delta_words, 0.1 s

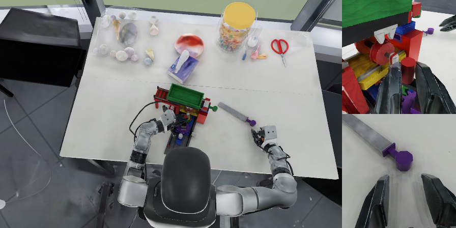R 398 962 331, -15 52 84, 98 -3 19, 35. L 73 897 362, 90 17 41, 41 0 -91, 14. Camera 993, 2 92 39, 100 -2 0

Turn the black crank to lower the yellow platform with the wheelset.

R right 0 tipaway 0 L right 13 near 4 tipaway 1 tipleft 1 close 14
